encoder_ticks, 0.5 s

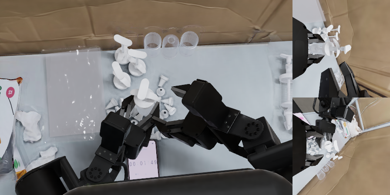R joints 28 -16 24 -148 28 61 46, 274 -39 211, 44 62 -65, 80 -60 -4, 63. L joints 8 40 -57 -119 29 10 30, 295 4 131, 75 -50 -43, -52 -85 8, 41. Camera 162 13 920, 18 -1 -98, -8 -100 0
2366,1871,2322,361,2366,2738,2570,63,2135,2507,1399,699,2376,2158,2390,41

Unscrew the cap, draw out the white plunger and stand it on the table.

2356,1856,2324,355,2335,2750,2548,64,2110,2494,1365,739,2285,2145,2381,0
